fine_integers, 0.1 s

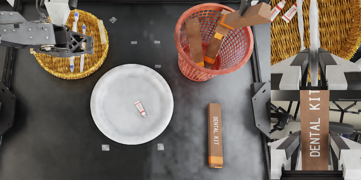R 152 -247 329, -61 38 -70, -33 -92 -21, 34. L 178 180 106, 31 -4 -95, -4 -100 2, 10. Camera -155 2 803, 28 -1 -96, 0 -100 1
15193,-24669,32882,-26101,3354,10066,3444,17758,17979,10587,30723,-578,4879,1004

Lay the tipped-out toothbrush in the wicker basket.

18289,-24668,31572,-24871,4304,12872,0,18574,18345,10055,31017,-80,5093,0
